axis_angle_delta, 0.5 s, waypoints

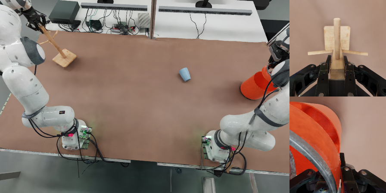R 533 -889 231, -4 0 -100, 100 6 -4, 7. L 631 800 351, -1 0 -100, 88 -47 -1, 26. Camera -160 -3 1097, 40 3 -92, 8 -100 1

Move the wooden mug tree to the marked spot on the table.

right position: 0.3 -0.2 -0.1; rotation: -0.32 0.95 0.01 0.2; gripper: 0.0
left position: -0.1 0.0 0.1; rotation: 0.97 -0.21 -0.10 0.2; gripper: 0.0
